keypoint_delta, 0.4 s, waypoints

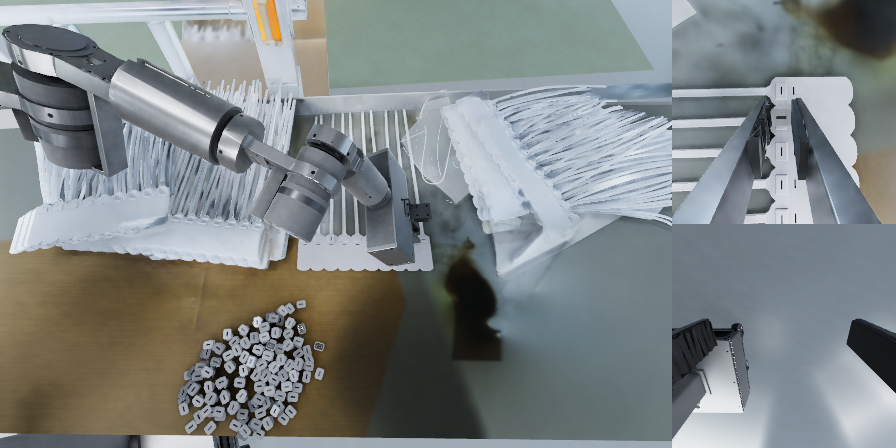R 42 446 -540, 1 100 1, 33 0 -94, 96. L 141 526 219, 50 86 0, -1 0 -100, 15. Camera 556, -1 91 42, 100 1 0

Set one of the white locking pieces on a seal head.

L499502500500500515500500486
